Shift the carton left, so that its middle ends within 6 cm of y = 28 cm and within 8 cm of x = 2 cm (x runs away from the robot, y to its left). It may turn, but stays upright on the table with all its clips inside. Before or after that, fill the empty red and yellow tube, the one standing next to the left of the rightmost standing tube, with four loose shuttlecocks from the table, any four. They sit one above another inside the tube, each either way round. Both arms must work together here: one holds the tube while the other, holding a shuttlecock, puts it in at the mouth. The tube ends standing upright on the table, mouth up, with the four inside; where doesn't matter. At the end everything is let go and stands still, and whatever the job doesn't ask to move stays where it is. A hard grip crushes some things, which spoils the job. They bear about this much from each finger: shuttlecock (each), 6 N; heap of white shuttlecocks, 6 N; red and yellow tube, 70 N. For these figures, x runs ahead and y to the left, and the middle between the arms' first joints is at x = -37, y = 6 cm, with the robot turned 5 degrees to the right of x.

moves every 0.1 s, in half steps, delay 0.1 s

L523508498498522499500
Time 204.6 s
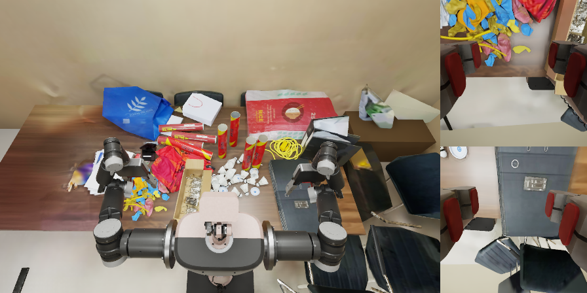C557 R607796375500600496600500500105e627743353 L395791380502600502600498495105e373738357

L542516493497544500500
L559522491496560499500e508496506
L570526490496572499500e509494508
L568528489496574499500
L573526490496574499500
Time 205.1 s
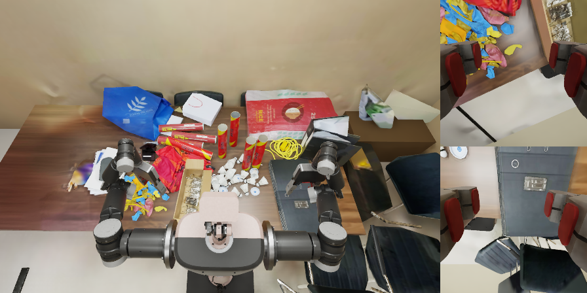C557 R607796375499600496600501500104e627743353 L408794379503600499587497451106e376738358

L576526489496574499500
L574528491496576499500
L573530490496574499500
L576530489496574499500
L570542493494564501500
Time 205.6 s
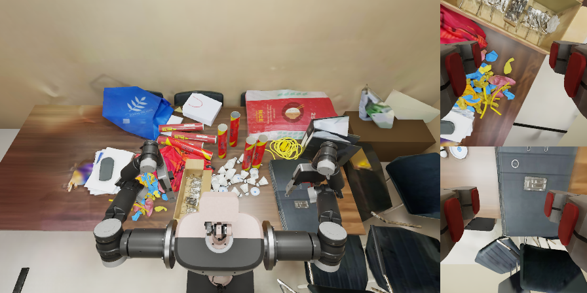C557 R607796375499600496600501500104e627743353 L430801377502600494529494404106e391740362

L565552493494552501500
L545560495497526500500
L527564499
L510540498e513530490
L497512497e508516494
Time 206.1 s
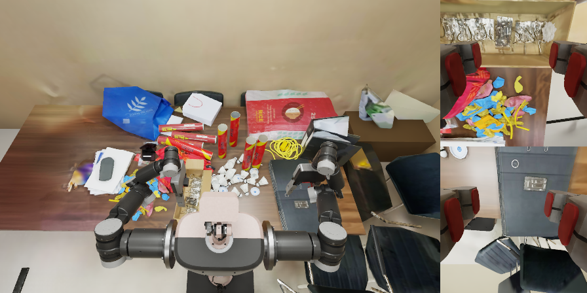C557 R607796375499600496600501500104e627743353 L447814376500600492490492401106e403745362

L496504499
L493504499
L493504499
L493504499
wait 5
L494528501
L490558500500498500500
L487574497
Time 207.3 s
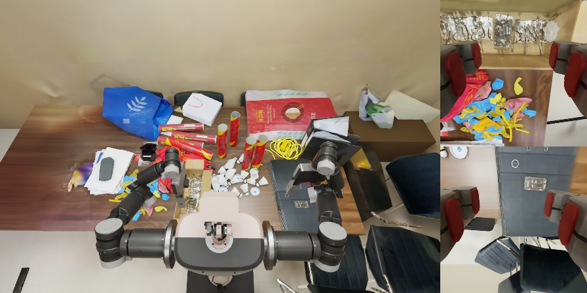C557 R607796375499600496600501500104e627743353 L447820376500600491491491401106e403749360

L490580497499498502500
L487562497e499550473
L483542499e500544474
L477522497
L470506496
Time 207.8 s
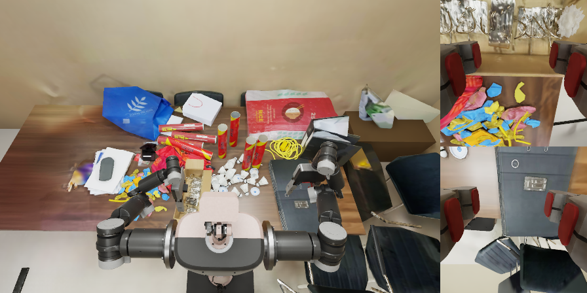C557 R607796375499600496600501500104e627743353 L443836376499600491492491401106e399761355

L469502490500506500500
L467500483500510500500
L468500479500512500500e484522482
L468502479500512500500e488524480
L472502477500512500500
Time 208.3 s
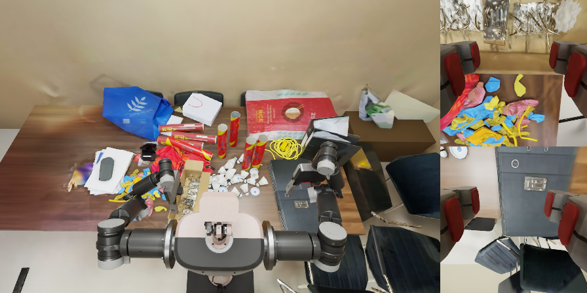C557 R607796375499600496600501500104e627743353 L436836373499600491483491402106e394764352

L471500479500512500500
L480500489
L494500498
hold
hold
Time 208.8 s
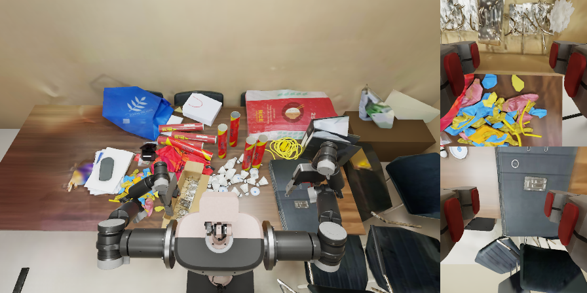C557 R607796375499600496600501500104e627743353 L430836370499600492475492403106e391766350

hold
L508470506
L517440511
L538418533503496493500
L558406552504490485500
L568410566505486481500
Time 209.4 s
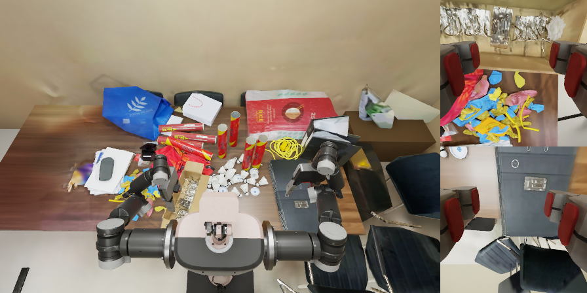C557 R607796375499600496600501500104e627743353 L435823374502600492479493402106e395759355

L576416572506486479500
L580426576507482475500
L585434577508480471500
L586440575509478466500
L590444576510476462500
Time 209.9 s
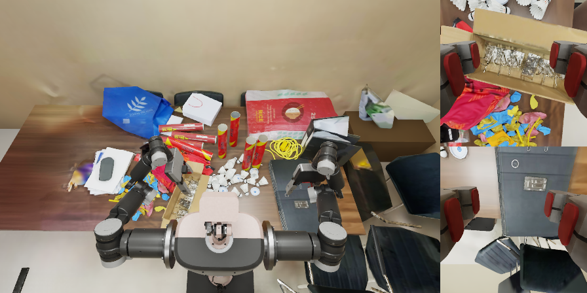C557 R607796375499600496600501500104e627743353 L457802393526597501496502400106e401746361

L592450574512474460500
L593454573511474458500
L597460571512474453500
L598466569514472452500
L600472564514472447500
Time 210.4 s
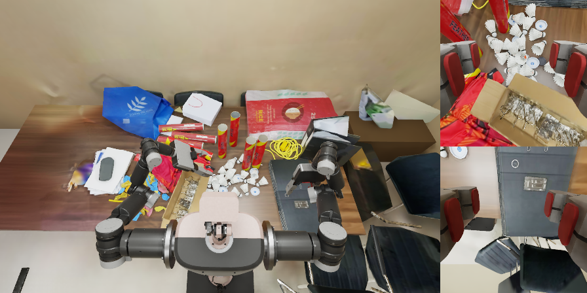C557 R607796375499600496600501500104e627743353 L483789414560577522524509403106e403756356

L604476562515474443500
L607488559515476443500
L605496557515478443500
L587508542509486461500e533548431
L567516531505494478500e515514476
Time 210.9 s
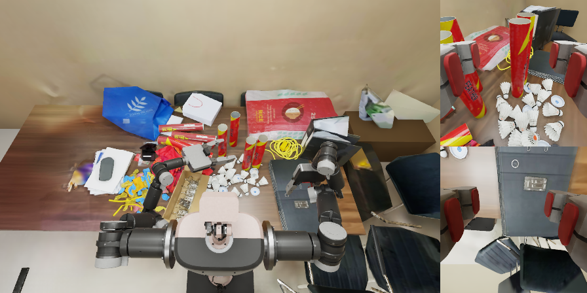C557 R607796375499600496600501500104e627743353 L511782432582532548550502413106e413780334

L536508516505498491500
L509504502
L501500498
hold
hold
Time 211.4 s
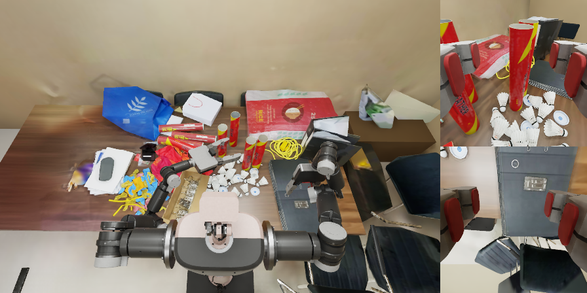C557 R607796375499600496600501500104e627743353 L517783436583525550552501414106e415782331

L521504509
L541512516
L559518520
L569518523e516472534
L562516522e505470538
L552518519
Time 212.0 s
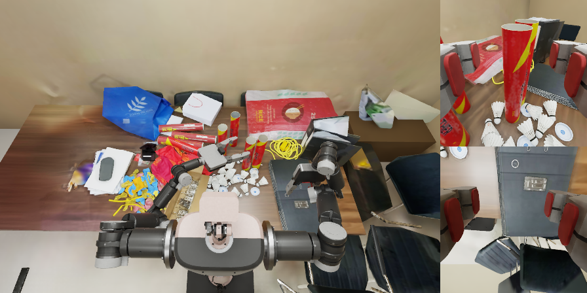C557 R607796375499600496600501500104e627743353 L531787440583525550552500414106e420777336

L545514521
L540510520
L538512520e505462538
L536508522e502454542
L520508511500502503468
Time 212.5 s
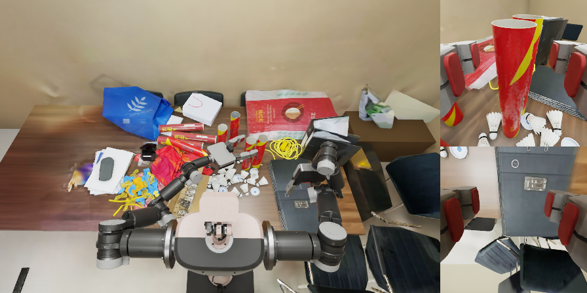C557 R607796375499600496600501500104e627743353 L543790446583525550552500415106e424769343

L503500503500502500468
L500498500500500500490
L500500500500500500495
hold
hold
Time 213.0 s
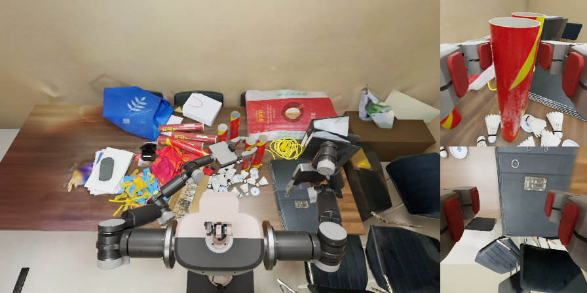C557 R607796375499600496600501500104e627743353 L545791447583525549551500414063e424766346

hold
Le489498507
Le489498507
hold
hold
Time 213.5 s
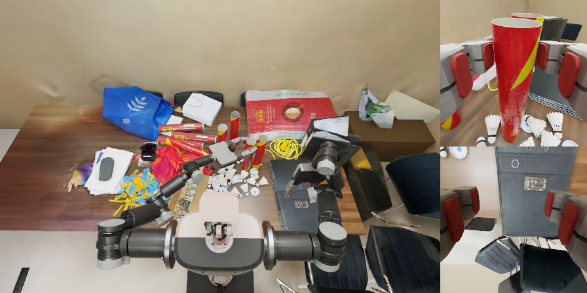C557 R607796375499600496600501500104e627743353 L545791447583525549551500414064e423765347

hold
hold
R487506516499520504500 L500500500500500500495
R475512531495542509500 L500500500500500500495
R459520547494558511500e506488502 L500500500500500500507
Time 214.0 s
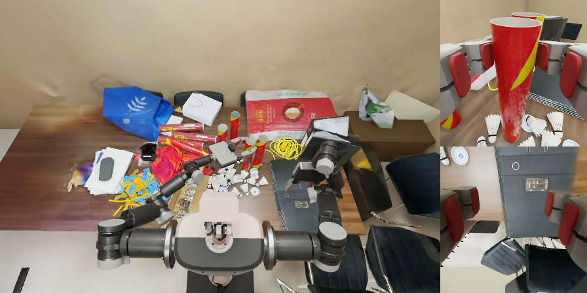C557 R605797377497600496599503489105e626743353 L544791447583525549551500414059e422765347

R449526559495568509500e498490506
R450532565496570505500 L492494501
R442536569499570502500 L483488502500500497500
R436542572503570500500 L477492502499498492500e461506510
R433548577505570497500 L473500504499498489500e451504512
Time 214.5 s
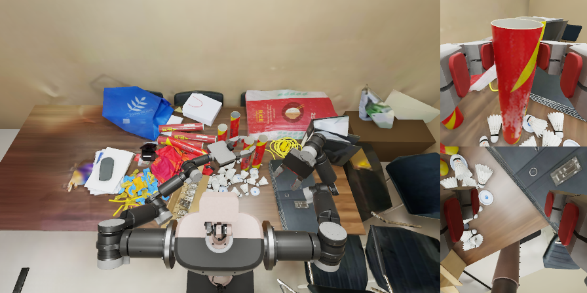C557 R592804393488599499575508435105e622743356 L543789448583524550551500414058e421766347

R432556574509564495500 L469506503500500487500
R435564571514560496500 L465502505498500483500
R457584550511540496500 L470502502499500486500
R476602529505518497500 L475508503499500492500e493520484
R490590515501508498500 L487506500e528534466
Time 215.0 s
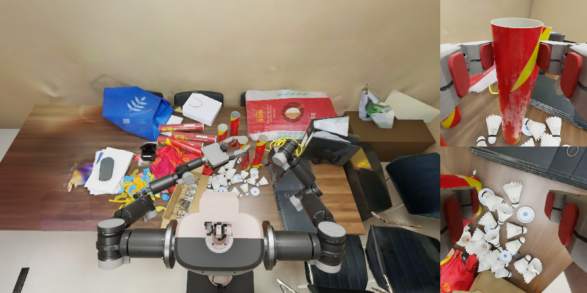C557 R575821413494599514529515405105e606752356 L535789448585514551552491415058e406763353

R496570505 L504502485501506498500e536536465
R499536502 L510506478498506499500e534528471
R501508498 L512514476500506503500e529518477
L510514482e523506488
L504508495e514496499
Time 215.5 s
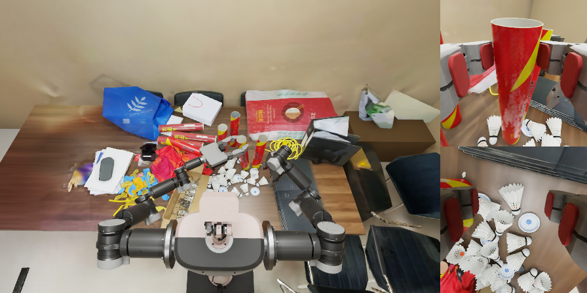C557 R574836414496599513524514404105e606758354 L533789449586512550551490415058e408768349

Le509492502
Le509492502
Le509492502
Le507492503
Le507492503
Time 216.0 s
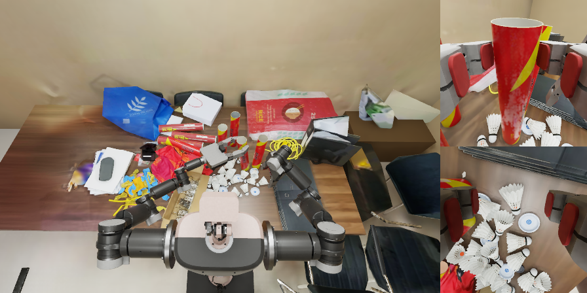C557 R574836414496599513524514404105e606758354 L533790448586512550551490415058e409769348

Le509492502
Le509492502
Le506492502
Le507492503
Le509492502
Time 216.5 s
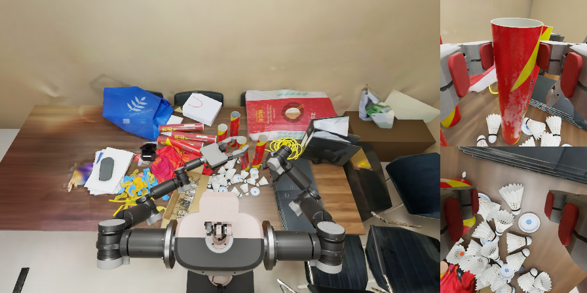C557 R574836414496599514524514404105e606758354 L533790449586512550551490415058e409769348

Le507492503
Le506492502
Le509492502
Le509492502
Le507492503
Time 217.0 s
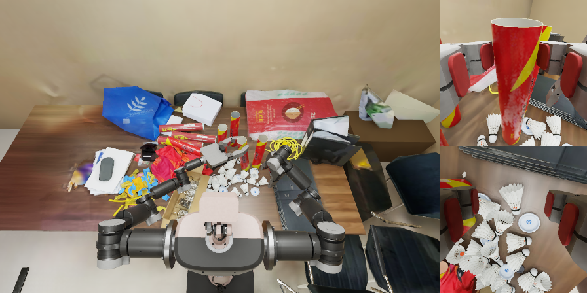C557 R574836414496599514524514404105e606758354 L533790448586512550551491415058e409769348

Le507492503
Le509492502
Le507492503
Le506492502
Le509492502
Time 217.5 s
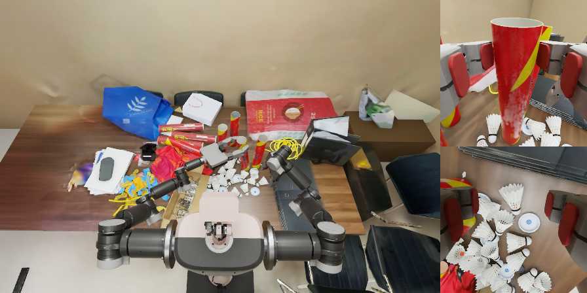C557 R574836414496599514524514404105e606758354 L533790449586512550551490415058e409769348

Le509492502
Le506492502
Le507492503
Le509492502
Le507492503
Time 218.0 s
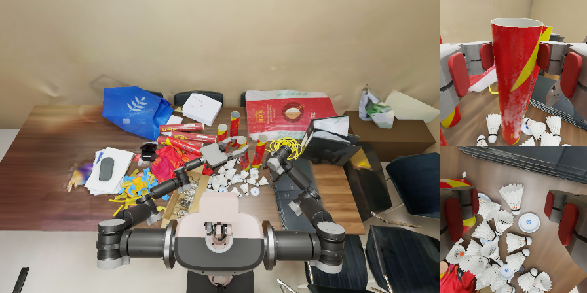C557 R574836414496599514524514404105e606758354 L533790449586512550551490415058e409769348

Le506492502
Le509492502
Le509492502
Le506492502
Le507492503
